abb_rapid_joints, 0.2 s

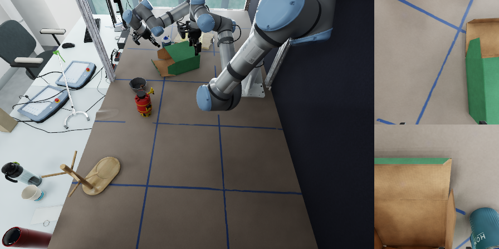R joints 55 -16 32 -119 127 -9, 655 -237 155, -50 -27 -82, 48 -88 0, 30. L joints -32 -141 -112 -65 -112 -93, 382 25 287, 3 -11 -99, 40 -91 12, 88. Camera 397 1103 1008, 1 -57 -82, -100 -3 1
T_ROB_R: MoveAbsJ [54.7,-15.7,32.0,-119.1,126.6,-8.8], vmax, fine, tool0;
T_ROB_R: g_MoveTo 29.5;
T_ROB_L: MoveAbsJ [-32.2,-141.5,-112.4,-65.3,-112.1,-93.1], vmax, fine, tool0;
T_ROB_L: g_MoveTo 87.8;

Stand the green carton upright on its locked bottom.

T_ROB_R: MoveAbsJ [52.7,-21.5,38.1,-118.4,127.1,-6.5], vmax, fine, tool0;
T_ROB_R: g_MoveTo 30.0;
T_ROB_L: g_MoveTo 87.6;
